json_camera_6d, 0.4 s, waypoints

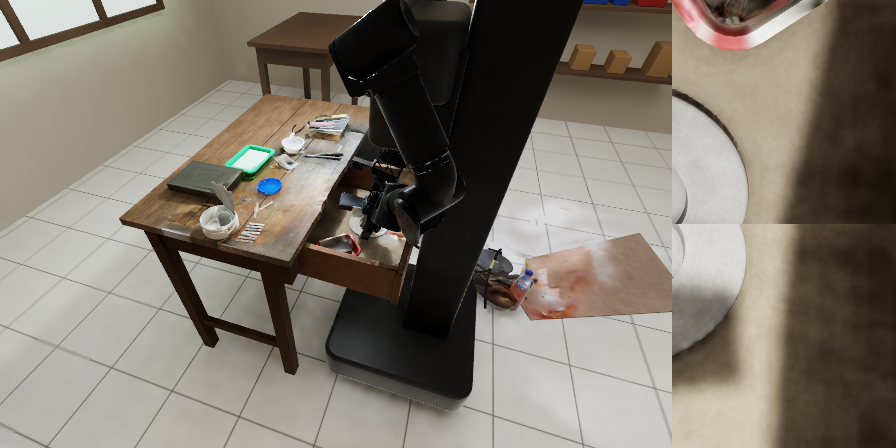R 124 -59 1308, -35 81 48, 19 -44 88, 45. L 98 26 1216, -24 46 86, 18 -85 50, 44. Camera 687, -1 -74 -68
{"right": {"position": [0.124, -0.059, 1.308], "rotation": [-0.918, -0.396, 0.005, 0.193, -0.437, 0.878], "gripper": 0.045}, "left": {"position": [0.098, 0.026, 1.216], "rotation": [-0.953, -0.279, -0.121, 0.184, -0.846, 0.501], "gripper": 0.044}}

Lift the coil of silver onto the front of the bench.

{"right": {"position": [0.122, -0.058, 1.305], "rotation": [-0.917, -0.398, 0.001, 0.191, -0.438, 0.878], "gripper": 0.045}, "left": {"position": [0.099, 0.023, 1.218], "rotation": [-0.953, -0.279, -0.120, 0.184, -0.845, 0.503], "gripper": 0.045}}
